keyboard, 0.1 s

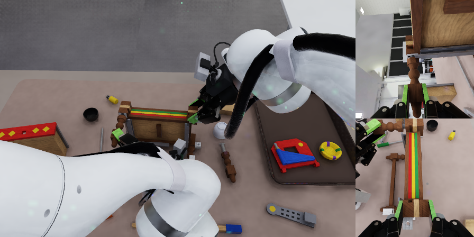R 45 586 492, -64 77 6, 10 0 99, 45. L -155 593 414, -64 1 77, 0 100 -2, 25. Camera 743, 0 78 63, 100 0 0

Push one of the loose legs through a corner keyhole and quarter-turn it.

R> x40 L> w4 x25
